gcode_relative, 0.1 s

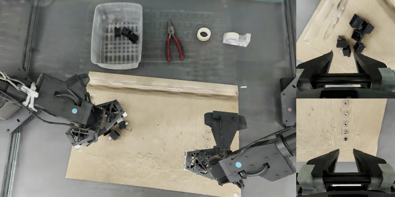R -167 -153 72, 3 1 -100, -7 -100 -1, 27. L -83 140 66, -1 -2 -100, 59 -81 0, 45. Camera -168 -18 788, 24 5 -97, 4 -100 -4

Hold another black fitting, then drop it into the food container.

T1 G91 G1 X0.0 Y0.0 Z0.0 A0.0 B0.0 C0.0 S28.0
T2 G91 G1 X0.0 Y0.0 Z0.0 A0.0 B0.0 C0.0 S45.3
